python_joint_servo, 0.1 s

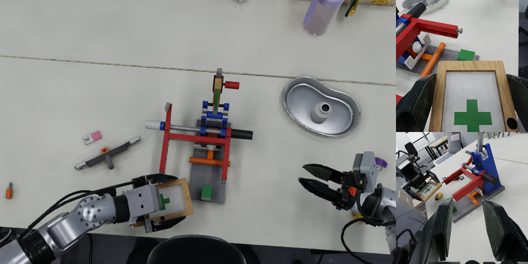R joints 0 -88 19 4 91 1 70, 233 -191 143, 37 92 -11, 80 -38 -46, 31. L joints -5 77 -26 -40 -44 9 -25, 185 49 87, 27 -87 -42, -96 -26 -7, 71. Camera 68 2 925, 29 1 -96, 5 -100 0
right.servo_j([0.002, -1.529, 0.324, 0.064, 1.582, 0.010, 1.227])
right.gripper.move(0.031)
left.servo_j([-0.088, 1.343, -0.455, -0.707, -0.775, 0.158, -0.430])
left.gripper.move(0.071)

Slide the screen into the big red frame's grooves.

right.gripper.move(0.032)
left.servo_j([-0.248, 1.211, -0.590, -0.696, -0.711, 0.298, -0.498])
left.gripper.move(0.030)
